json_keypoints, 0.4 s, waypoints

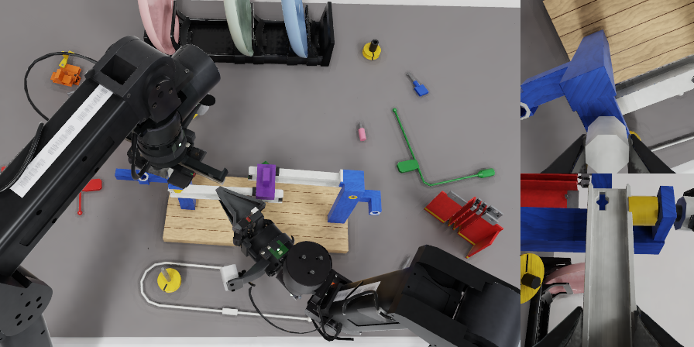R 278 34 153, 74 67 -1, 0 2 100, 26. L 283 109 212, 1 -2 -100, -43 -90 2, 19. Camera -5 9 853, 42 -4 -91, 0 -100 4
{"right": {"points": [189.0, -45.9, 154.6, 278.2, 34.0, 130.6, 278.1, 34.8, 176.4]}, "left": {"points": [281.8, 111.3, 331.5, 274.6, 90.9, 211.9, 291.4, 126.5, 211.3]}}

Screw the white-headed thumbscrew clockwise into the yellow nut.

{"right": {"points": [188.8, -45.7, 155.5, 278.0, 34.5, 145.0, 277.9, 34.8, 165.0]}, "left": {"points": [282.6, 108.4, 329.0, 275.8, 105.3, 208.9, 295.6, 108.5, 209.3]}}
